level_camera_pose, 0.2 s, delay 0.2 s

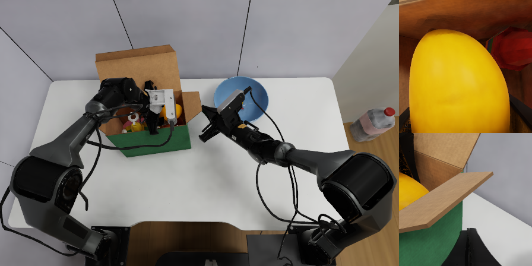R -7 662 372, -67 26 69, 72 0 70, 0. L -142 692 379, 30 93 21, 14 18 -97, 62. Camera 862, -3 91 41, 100 4 0
R498666343433526569572500570000 L464673345530593521514518403062

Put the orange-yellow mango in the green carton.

L465674345531593521513518402055
